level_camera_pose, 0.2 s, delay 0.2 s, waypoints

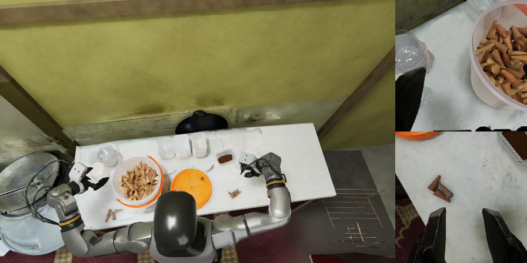R 213 933 351, -35 93 8, 35 5 93, 31. L -395 847 313, 41 59 69, 88 -5 -48, 82. Camera 1114, 0 86 52, 100 0 0
R553733338465593508535505593031 L401712328541559569588495452082

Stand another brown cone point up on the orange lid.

R555733338466594509537504593031
